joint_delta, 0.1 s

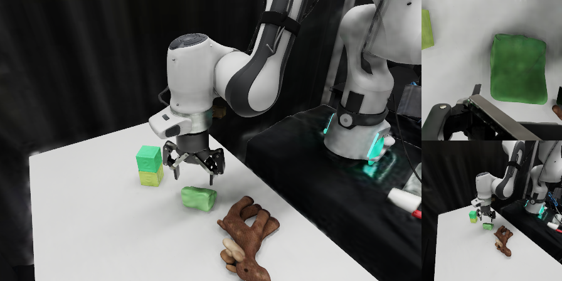R joints -15 18 4 -138 -5 157 -53, 489 -95 86, 0 0 -100, -71 70 0, 85. Camera 701 343 537, -42 -71 -56, -86 52 -1

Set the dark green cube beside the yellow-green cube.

R475466506523516439455500
